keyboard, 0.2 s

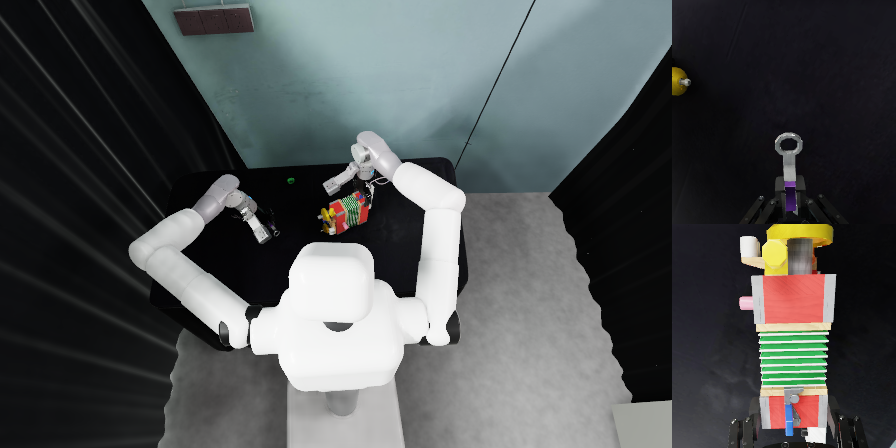R 94 1119 729, 0 100 0, -48 0 88, 60. L -243 1197 655, 35 93 7, -80 34 -50, 11. Camera 1278, 0 88 48, 100 0 0

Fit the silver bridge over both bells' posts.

R> x40 L> d10 r9 s3 k3 q5 l6 x11
